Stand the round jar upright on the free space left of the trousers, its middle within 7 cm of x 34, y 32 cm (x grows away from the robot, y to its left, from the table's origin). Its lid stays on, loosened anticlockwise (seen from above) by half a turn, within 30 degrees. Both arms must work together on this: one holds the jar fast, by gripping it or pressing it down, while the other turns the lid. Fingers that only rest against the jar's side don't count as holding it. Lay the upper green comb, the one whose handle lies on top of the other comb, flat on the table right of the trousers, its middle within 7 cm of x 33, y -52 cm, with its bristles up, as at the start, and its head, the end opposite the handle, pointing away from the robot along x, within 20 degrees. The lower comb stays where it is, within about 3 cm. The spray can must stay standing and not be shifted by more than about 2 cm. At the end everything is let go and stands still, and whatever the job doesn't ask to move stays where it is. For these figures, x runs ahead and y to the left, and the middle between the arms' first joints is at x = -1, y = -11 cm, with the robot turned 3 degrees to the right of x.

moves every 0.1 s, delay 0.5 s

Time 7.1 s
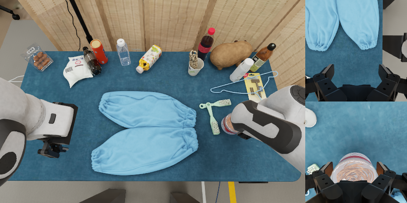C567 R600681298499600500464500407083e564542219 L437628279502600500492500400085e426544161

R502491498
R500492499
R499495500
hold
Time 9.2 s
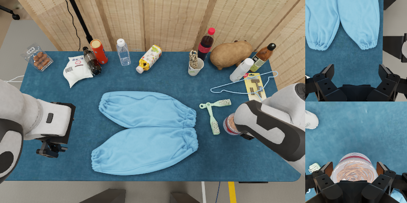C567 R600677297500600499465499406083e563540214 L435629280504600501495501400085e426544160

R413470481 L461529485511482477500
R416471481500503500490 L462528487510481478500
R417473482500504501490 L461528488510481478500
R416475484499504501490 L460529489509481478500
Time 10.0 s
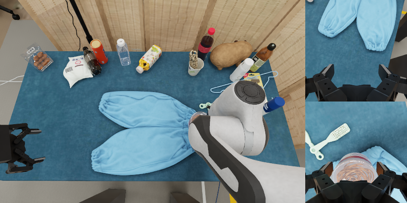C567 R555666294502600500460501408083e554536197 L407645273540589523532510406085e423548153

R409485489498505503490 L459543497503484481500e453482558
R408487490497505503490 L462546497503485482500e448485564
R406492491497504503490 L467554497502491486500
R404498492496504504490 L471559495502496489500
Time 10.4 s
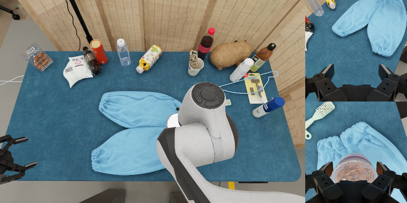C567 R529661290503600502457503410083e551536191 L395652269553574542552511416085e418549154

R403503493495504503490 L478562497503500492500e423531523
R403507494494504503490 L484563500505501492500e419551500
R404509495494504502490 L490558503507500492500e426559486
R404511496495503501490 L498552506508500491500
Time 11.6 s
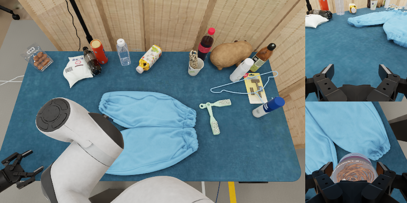C567 R451656280500600504446504416083e535541211 L378690266564544563571499429085e374564168

R417541500496504500490 L500504501
R428554501496504500490 L500503501
R452562503497503499490e451558514 L500502501
R472564505497503499490e462548508 L500502501
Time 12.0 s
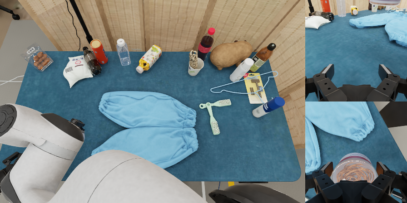C567 R424659277500600503443503418083e522551224 L377691266564542565571500430085e372568167

R485553506
R488540503
R489526501497501502490
R489518499497501503490
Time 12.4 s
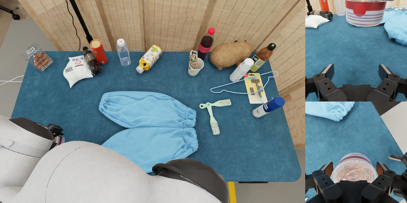C567 R402669275500600502440501420083e507565231 L377692266564543564570501429085e372568167

R489514499497501503490e489510495
R490513499498501503490e489509493
R490512497497500502490
R490510495497499503490
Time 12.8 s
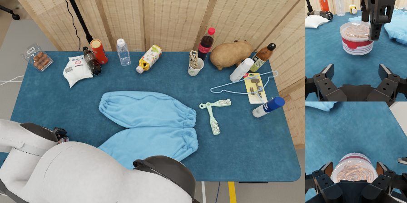C567 R399686276503600502439504421083e499575233 L378693267564542564570501429085e371569167

R490509495496499503490
R490508497495499503490
R492507497495499503490
R491506497495499503490e493507497
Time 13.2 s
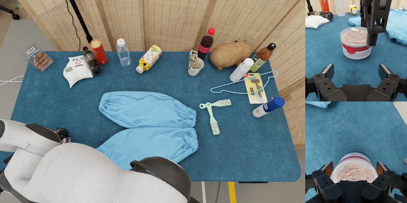C567 R399690277503600503437504422083e497577232 L377693267564542564570501429085e371569167

R491505497495499503490e494506497
R491505497496499503490
R490504496496498503490
R491503497497498502490
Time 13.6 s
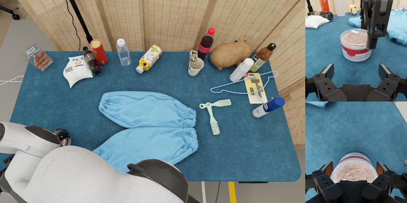C567 R399691277503600504438505422083e496578231 L377693267564542564570501429085e371569167

R494503499
R497503501
R499502500
hold
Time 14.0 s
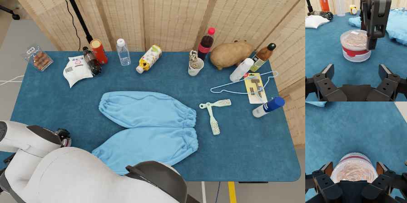C567 R399692277502600502437503422083e495578230 L377693267564542564570501429085e371569167

R501501499
R502501499
R502501499
R502501499
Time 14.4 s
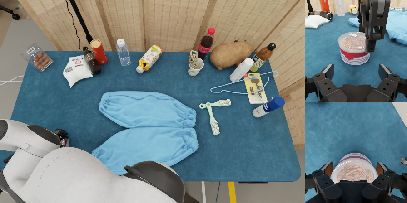C567 R397693276500600500439500421083e495579230 L377693267564542564570500429085e371569167

R502501499
R502501499
R502501499
R502501499
R502501499 L504503505
R502501499 L508508510
R502501499 L515515519
R502501499 L522520527
R502501499 L526520530
R502501499 L526518530502499497500
R502501499 L523513526503498496500
R502501499 L520509522503497496500
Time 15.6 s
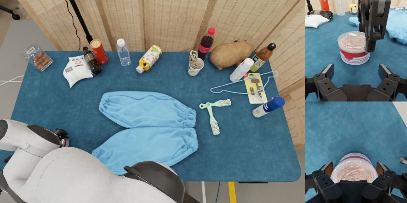C567 R396693276500600500439500421083e494579230 L377693267564543564570500429085e371569167

R502501499 L516506518502496496500
R502501499 L513504515502496496500
R502501499 L511503512502496496500
R502501499 L509502511502496497500
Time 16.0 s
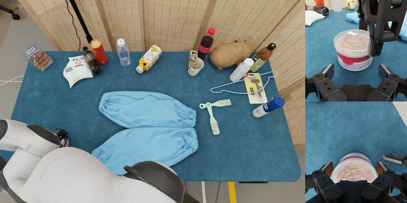C567 R396693276500600500439500421083e494579230 L384698274565546560568501427085e366573171

L507501509502496497500
L506501508502496497500
L506500508502496497500
L505500508502496497500
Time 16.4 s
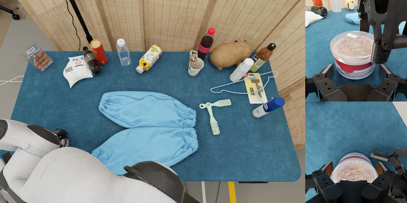C567 R396693276500600500439500421083e494579230 L387699278566545561567501426085e363576172

L505500508502496497500
L505501507502497498500
L504501505502498499460
L502501503502499500460
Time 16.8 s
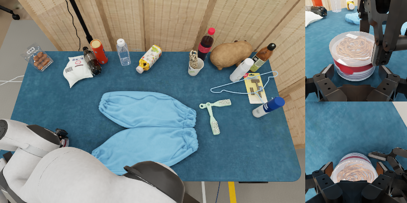C567 R396693276500600500439500421083e494579230 L388699278566545561568501426085e363577172

L500500501501500500460
R500501498 L500500501501500501460
R500501498 L499500501501500501460
L499500500501500500460
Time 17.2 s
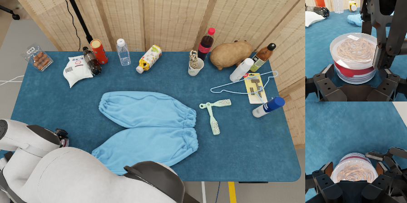C567 R396693276501600500439500421083e494579230 L389699280565543563570499429085e362578172

L499500500
L499501500
L499501500
L499501500
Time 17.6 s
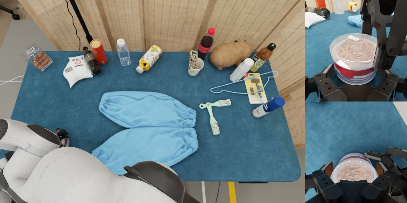C567 R397693277501600500438501421083e494579230 L389699280565542563570499429083e362579172

L499501500
L499501500
L499501500
L499501500
L499501500
L499501500
L499501500
L499501500
L499501500
L499501500
L499501500
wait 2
R500501500500497501490 L500500500
R501501501500494501490
R501501503500487501490
R501501504500482501490
R501501506500475501490
R501501507500471501490
R501501507500468501490
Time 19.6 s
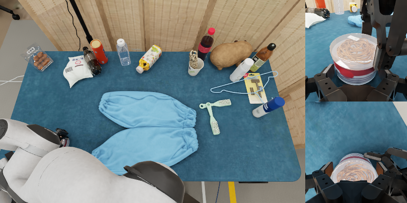C567 R397693277501600500439501421083e494579230 L389699280565542564570500429083e362579172

R500501507500467501490
R499501507500466501490
R498501507500466500490
R497501507500466500490
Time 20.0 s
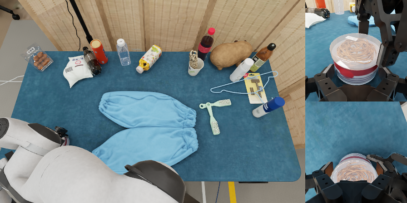C567 R398693278501600500454500411083e495579231 L389699280565542564570500429083e362579172

R496501506500466500490
R495501506499466500490 L498500499
R494501505499466500490 L498500499
R493501505499466500490 L498500499
